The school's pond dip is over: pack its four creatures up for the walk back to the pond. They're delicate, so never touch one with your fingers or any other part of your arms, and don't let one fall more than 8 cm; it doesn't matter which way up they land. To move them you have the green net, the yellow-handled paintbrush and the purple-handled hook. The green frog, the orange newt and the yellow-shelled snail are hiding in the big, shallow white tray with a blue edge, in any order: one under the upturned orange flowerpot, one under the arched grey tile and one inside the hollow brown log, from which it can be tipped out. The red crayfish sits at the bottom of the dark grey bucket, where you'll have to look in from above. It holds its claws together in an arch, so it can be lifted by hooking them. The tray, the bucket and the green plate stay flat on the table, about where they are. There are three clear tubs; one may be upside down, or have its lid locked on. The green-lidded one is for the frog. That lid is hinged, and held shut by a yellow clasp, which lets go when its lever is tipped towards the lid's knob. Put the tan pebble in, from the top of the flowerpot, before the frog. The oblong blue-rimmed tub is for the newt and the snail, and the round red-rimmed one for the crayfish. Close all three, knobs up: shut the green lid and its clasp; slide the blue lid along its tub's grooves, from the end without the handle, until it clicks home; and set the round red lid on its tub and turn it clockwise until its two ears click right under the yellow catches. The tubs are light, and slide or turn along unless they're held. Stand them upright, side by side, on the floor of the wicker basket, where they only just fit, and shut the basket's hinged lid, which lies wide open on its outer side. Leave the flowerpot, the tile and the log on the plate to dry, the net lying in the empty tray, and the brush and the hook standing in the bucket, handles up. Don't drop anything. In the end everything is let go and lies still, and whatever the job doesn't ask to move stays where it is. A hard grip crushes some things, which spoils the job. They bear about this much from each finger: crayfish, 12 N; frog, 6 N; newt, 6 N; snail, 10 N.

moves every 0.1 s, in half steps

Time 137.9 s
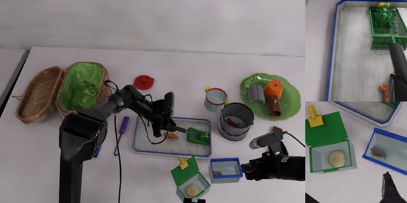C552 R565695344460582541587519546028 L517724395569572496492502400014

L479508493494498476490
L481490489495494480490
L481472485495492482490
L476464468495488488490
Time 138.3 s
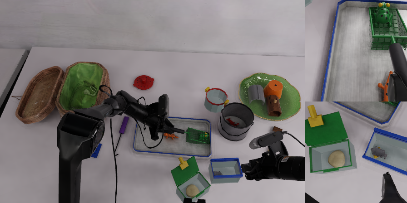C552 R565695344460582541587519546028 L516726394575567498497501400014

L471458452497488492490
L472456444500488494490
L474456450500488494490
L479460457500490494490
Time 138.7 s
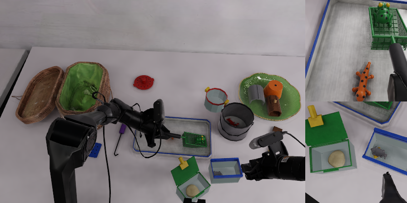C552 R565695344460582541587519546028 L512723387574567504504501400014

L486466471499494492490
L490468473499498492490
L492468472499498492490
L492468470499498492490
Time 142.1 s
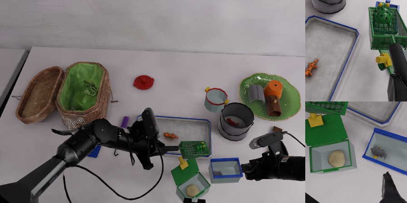C552 R565695344460582541587519546028 L506689352572567518526499403014

L492500440504480502490
L493502450504482500490
L495502456504482498490
L497502460506482498490
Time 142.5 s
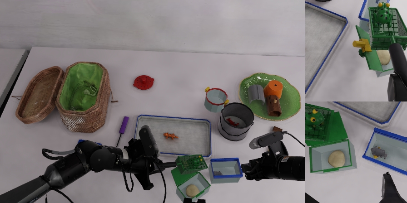C552 R565695344460582541587519546028 L505691340569569523533498406014

L500502464506484498490
L502504468506484496490
L504508472506486494490
L506512474505488492490
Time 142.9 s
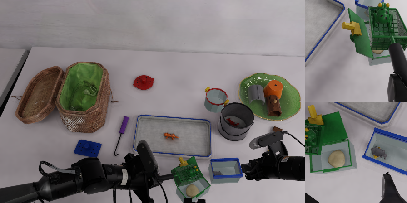C552 R565695344460582541587519546028 L503695333564571528540500408014

L508516475505490492490
L513526479505492492490
L513530483505492492490
L513530487503494492490
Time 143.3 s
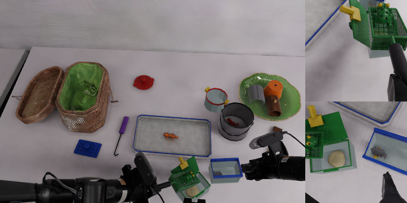C552 R565695344460582541587519546028 L501701329563570534547501412014

L515516491503498492490
L517510491503502492490
L519512489504504494490
L519514487502504496490
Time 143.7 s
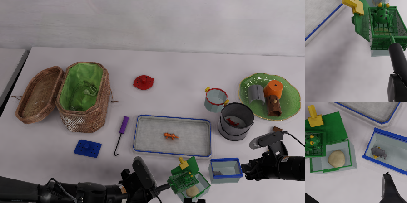C552 R565695344460582541587519546028 L501704329562569537550501413014

L517512487502504496490
L517510487502506496490
L517512487502506496490
L517512487502506496490
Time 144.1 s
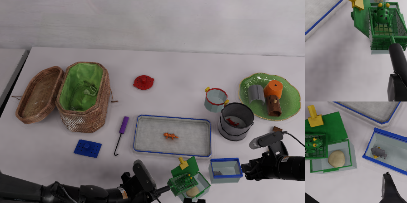C552 R565695344460582541587519546028 L501707328562569537551501414014

L517510487502506496490
L515506489502506498490
L513502491502506498490
L513500491502506498490
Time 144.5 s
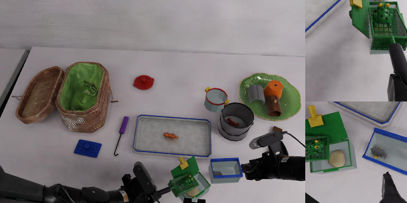C552 R565695344460582541587519546028 L502708328563568537551500414014

L511500491502506498490
L511500491502508498490
L512500493502508500490
L512498493502506500490
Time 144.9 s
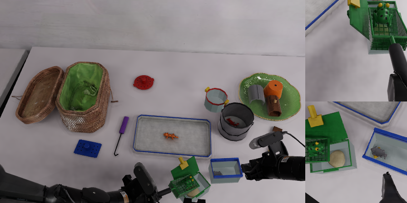C552 R565695344460582541587519546028 L502708327563568537550500414014

L510498495
L506496498
L506494498
L504496498
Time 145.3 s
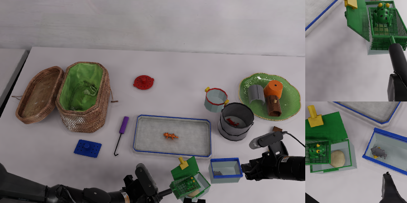C552 R565695344460582541587519546028 L503709327563568537549501413014

L504496498
L502496498
L502496500
hold
hold
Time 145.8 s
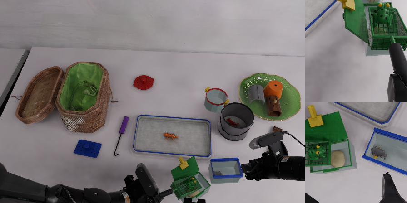C552 R565695344460582541587519546028 L503708327564568536549501413014

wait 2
L497492490493492509490
L494484478487484519490
L494478474482482527490
L488482477480480533490
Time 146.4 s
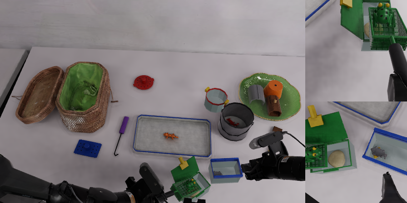C552 R565695344460582541587519546028 L504704324556575535555498417014

L491482487480488533490
L494482494480494533490
L498482504480498533490
L500482506480500531490
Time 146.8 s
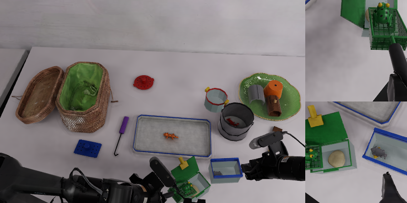C552 R565695344460582541587519546028 L505700323540587529559499419014

L505484508480502529490
L507484510482502529490
L509484509482502527490
L511484509482502527490
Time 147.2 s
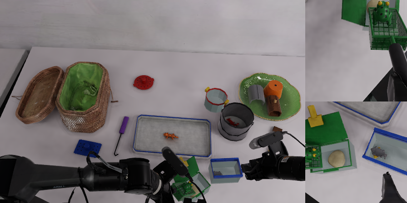C552 R565695344460582541587519546028 L508697325527594520559500419014

L504490504487502519490
L498498500493502513490
L492504497496502506490
L492504497
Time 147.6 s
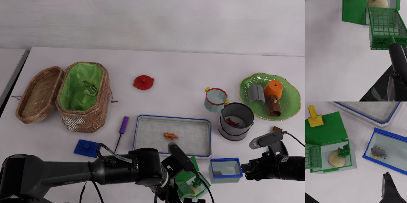C552 R565695344460582541587519546028 L509695326522596517558501419014

L494504496
L494504496
L494504496
L496502498
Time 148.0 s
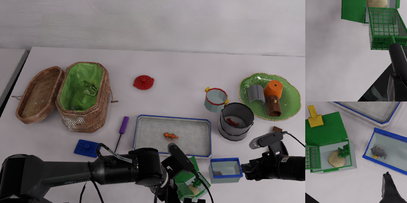C552 R565695344460582541587519546028 L509696326522596516558500418014

hold
hold
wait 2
R474502508500498496500 L487496489507500489490
R451506513499496492500 L474490478514500477490
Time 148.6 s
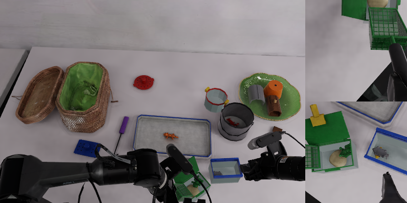C552 R563695344460582541586518548028 L507696325522596516558501418014

R429506521499496488500 L464484474520502469490
R422512529497496486500 L463478481524502464490
R434510527497498490500 L471480488520502469490
R432512525497498488500 L468476508513506479490
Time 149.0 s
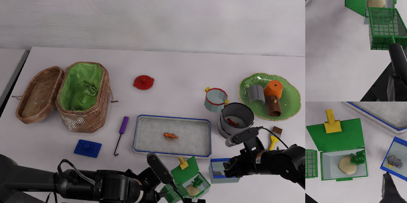C552 R552696347464585538585513550028 L500694321536589526557501418014

R426512525497496488500 L464470525507510485490
R420514526497494486500 L460466533505516492490
R416516526497494486500 L464474537504516494490
R411516524495492484500 L469482540504514498490
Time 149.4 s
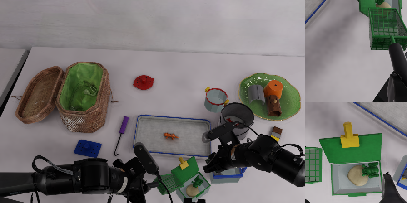C552 R539699351470589534584508553028 L493689327541587526552501415014

R417516522495494484500 L477486538504512498490
R419518520495492484500 L483488541504512496490
R421522517493492482500 L487486545504510496490
R423522517493492482500 L491484547506510494490
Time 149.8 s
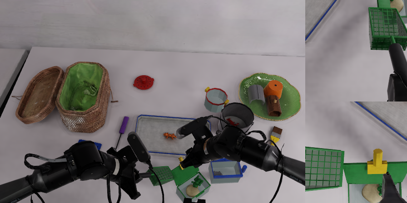C552 R525700355475592531582503557028 L488689334541588524548501412014

R451516509495496486500 L490484559508512493490
R476514502497498490500 L489484573510512495490
R494510498 L496484554510510495490
R498510498 L494488559508510495490
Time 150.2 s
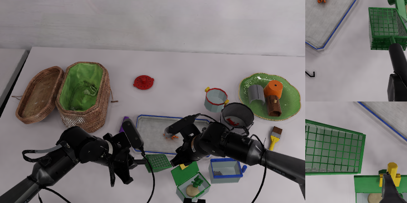C552 R521701356478593529582501558028 L485688343543587524544504410014

R498510498 L489490569506508498490
R498510496 L489490571508508497490
R500508496 L487492573506510500490
R500504498 L485494575506510500490
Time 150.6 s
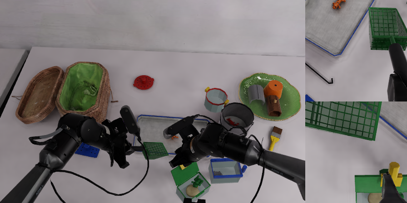C552 R520702355480594529582500558028 L482688355543587524541505409014

L482494581506510500490
L482498583506512500490
L482502585506512500490
L482506583506514500490
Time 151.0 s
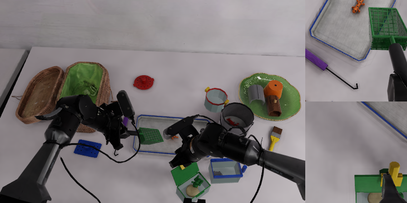C552 R520702355480594529582500558028 L478689369543587524536508407014

L486514581504516498490
L488522581502518496490
L489528577500518494490
L495542569497522492490
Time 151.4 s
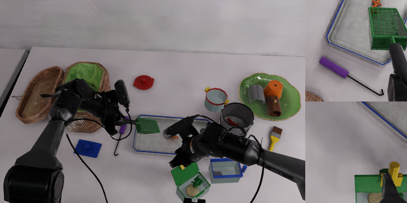C552 R520702355480594529582500558028 L475694382547586520527508404014

L500552560497524490490
L504554552495524488490
L504536536497516490490
L506530528497514492490
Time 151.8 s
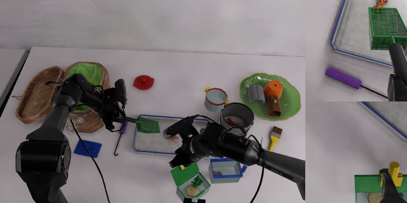C552 R520702355480594529582500558028 L475703390552585512516504401014

L506526522497512492490
L505526520497512492490
L505522516498512494490
L507518514498510494490
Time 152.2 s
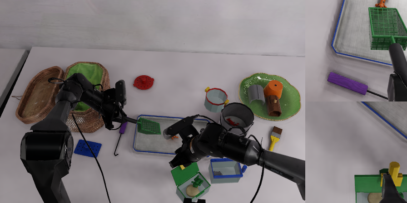C552 R520702355480594529582500558028 L475708393555583507510502401014

L507512512498508494490
L507510510498506494490
L505510508498506496490
L505510508498506496490
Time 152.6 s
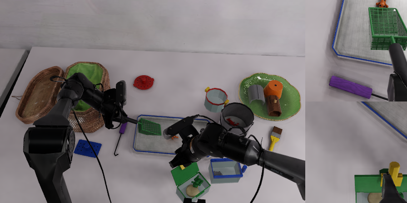C552 R520702355480594529582500558028 L475711395556583505507501400014

L505508508498506496490
L504504504498504496490
L506498502
L506496500
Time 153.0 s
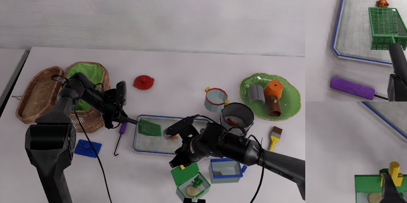C552 R520702355480594529582500558028 L475712396557582503505500400014

L506494500
L506494500
L504494500
L504496498
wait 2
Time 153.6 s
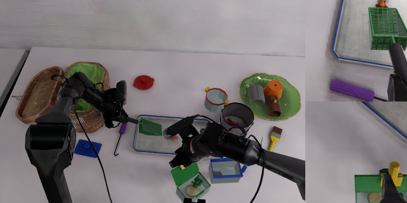C552 R520702355480594529582500558028 L475712396557582503505500400014

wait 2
R498514504490500495500
R499528508481502489500
R498532506479500487500
R500530504479500489500
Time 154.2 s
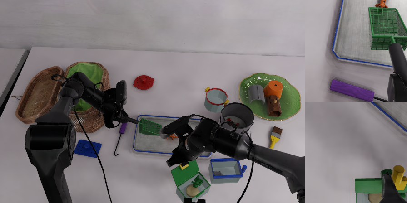C552 R520706356485597522582499558028 L475712396558582503505500400014

R500524504481500491500
R500522504483500493500
R500516502488502495500
R500516502488502495500
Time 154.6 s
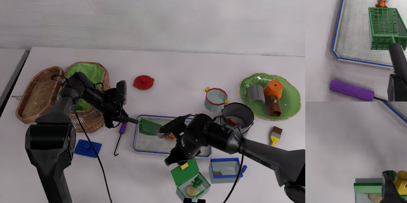C552 R519709357490598515582500558028 L475712396558582503505500400014

R498516504487500493500
R498518504485500493500
R500514502490500495500
R502508500492500499500
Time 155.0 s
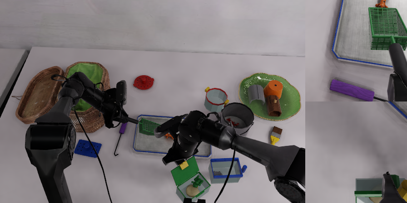C552 R519712358493599510581500558028 L475712396558582503505500400014

hold
R502500500496502500490
R502500500498502500490
R502500500498502500494
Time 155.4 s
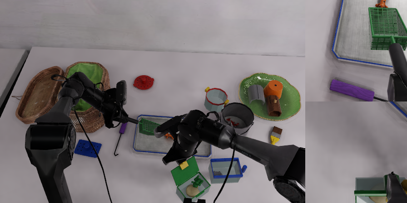C552 R519712358494599509581500558019 L475712396558582503505500400014

hold
hold
hold
R500502500500500500482
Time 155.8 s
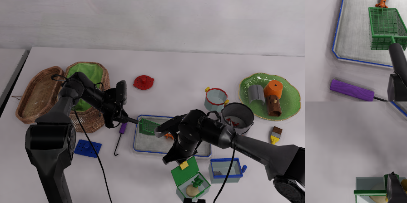C552 R519712358493599508582501558015 L475712396558582503505500400014

R500500500500500500482
R500500500500500500490
R500500500500500500490
R500500500500500500490
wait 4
R504492494511498507490 L496520496502496498490
R505482488521498517490 L491540493502492496490
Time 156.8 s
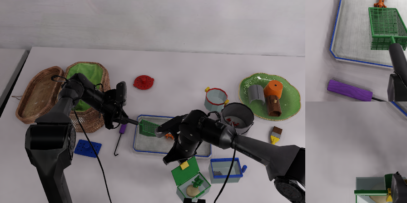C552 R519711357492599510582501558010 L475714395558581502505499400014

R509480479532498524490 L492548497504492496490
R511478479538500525490 L492542505506494496490
R510480477542500527490 L499530510506496498490
R510480477542500529490 L503524510
